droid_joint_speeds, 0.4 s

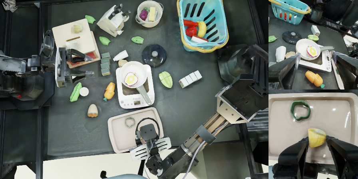R joints 40 50 -33 -32 87 125, -252 -3 29, 52 20 -83, 23 -97 -9, 32. L joints -1 -40 76 -7 -24 -17, 5 163 187, 2 -98 -21, -92 -10 38, 60. Camera -219 24 783, 21 -1 -98, -9 -100 -1

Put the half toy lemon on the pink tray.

[0.00, 0.04, 0.01, -0.02, -0.04, 0.04, 1.00, 0.00, 0.00, 0.00, 0.00, 0.00, 0.00, 0.00]
